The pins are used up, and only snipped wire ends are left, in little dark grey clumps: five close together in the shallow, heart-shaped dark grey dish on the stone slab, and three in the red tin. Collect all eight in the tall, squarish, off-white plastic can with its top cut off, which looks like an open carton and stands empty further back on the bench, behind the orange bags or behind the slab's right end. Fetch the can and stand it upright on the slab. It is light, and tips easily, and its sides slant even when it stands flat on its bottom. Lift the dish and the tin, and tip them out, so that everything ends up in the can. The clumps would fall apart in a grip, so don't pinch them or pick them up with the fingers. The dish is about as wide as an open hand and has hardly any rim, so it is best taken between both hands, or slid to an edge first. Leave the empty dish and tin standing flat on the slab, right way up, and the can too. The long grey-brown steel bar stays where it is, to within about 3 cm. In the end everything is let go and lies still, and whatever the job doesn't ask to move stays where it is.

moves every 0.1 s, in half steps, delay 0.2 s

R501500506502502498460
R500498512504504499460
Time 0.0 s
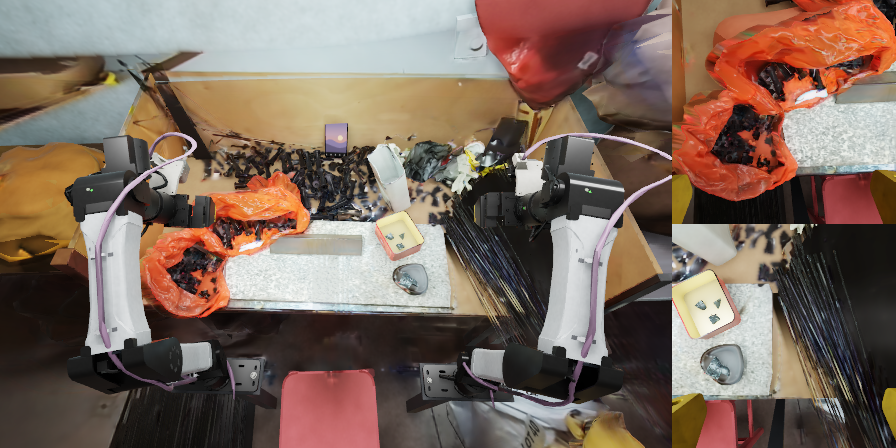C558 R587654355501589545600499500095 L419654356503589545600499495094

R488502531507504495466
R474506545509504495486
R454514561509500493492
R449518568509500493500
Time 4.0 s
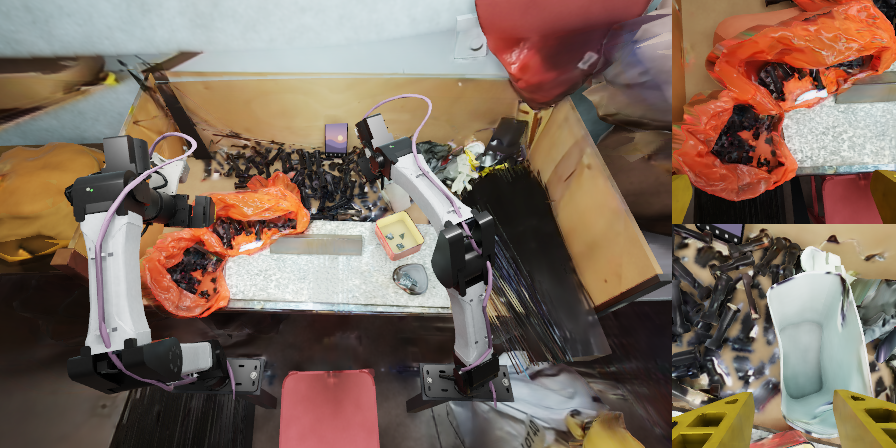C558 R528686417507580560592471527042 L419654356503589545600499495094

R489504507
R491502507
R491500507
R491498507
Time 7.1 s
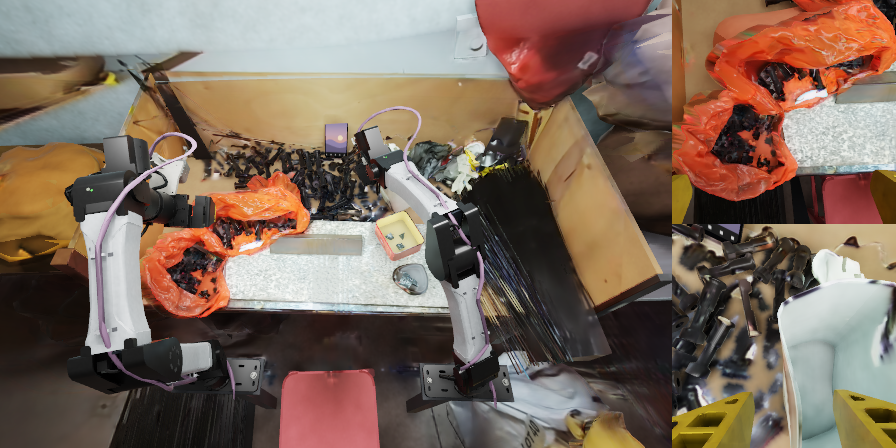C558 R528701425507577563590469529042 L419654356503589545600499495094

R507520495
R507520495494498501500
R507518495
R507516495
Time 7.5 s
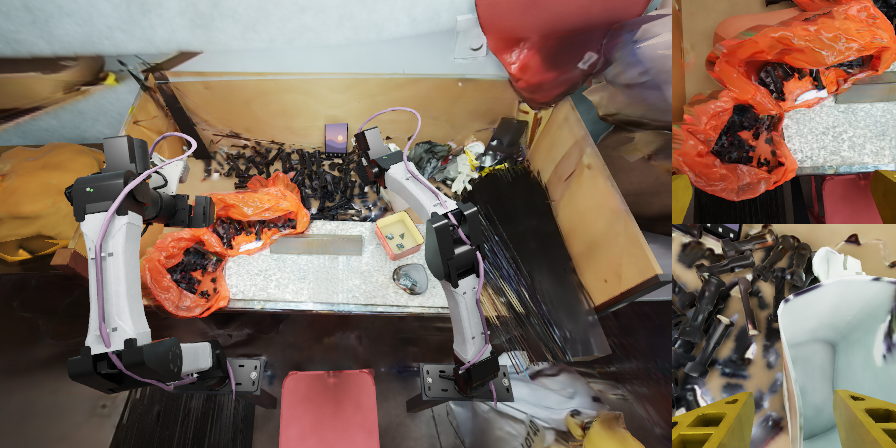C558 R528701425507578563590469529042 L419654356503589545600499495094

R505514495
R501510494
R499506496
hold
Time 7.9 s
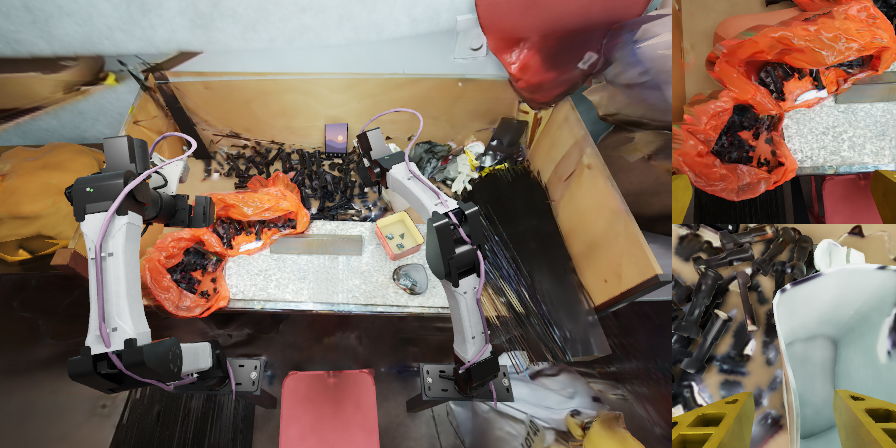C558 R529703425506579561591470530042 L419654356503589545600499495094

hold
hold
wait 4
R500498500502500500460
R502498500500502500460
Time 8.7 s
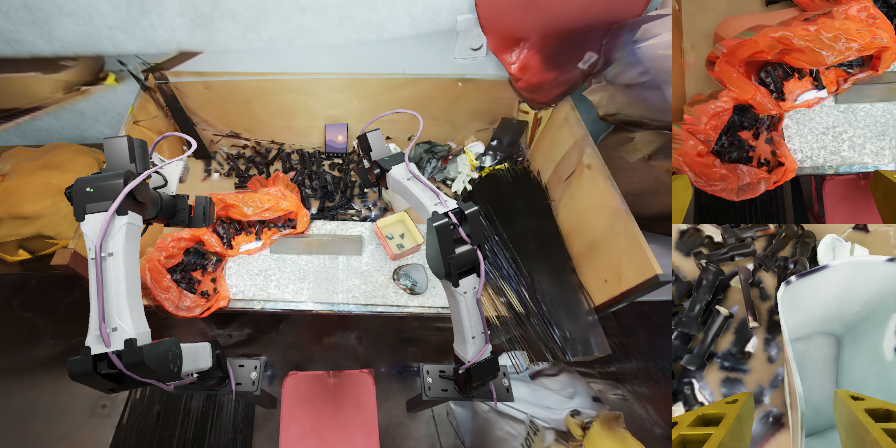C558 R529704424506579561590470530042 L419654356503589545600499495094

R502496500500502500479
R502492500
R500492502
R502492502
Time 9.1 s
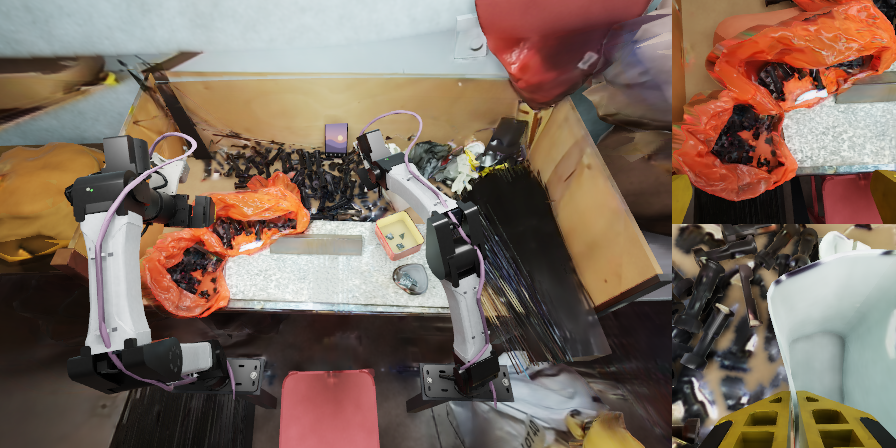C558 R529704424506580560590470531003 L419654356503589545600499495094

R502492500
R504492499500502500498
R505488495498502498498
R505482493496500497498
R505468493
R502454498
R500446502504500501498
